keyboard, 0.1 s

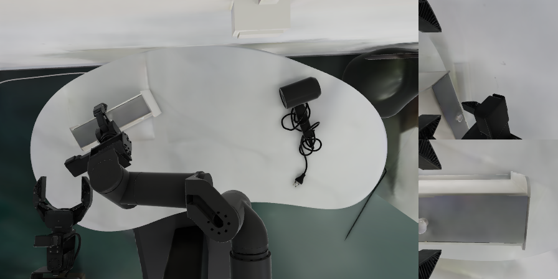R -302 1063 -115, -21 94 26, -43 -33 84, 105. L -414 959 -248, 0 25 97, 100 4 -1, 108. Camera 1166, -1 99 -17, 100 1 0

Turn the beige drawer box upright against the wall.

R> d3 r6 s6 x18
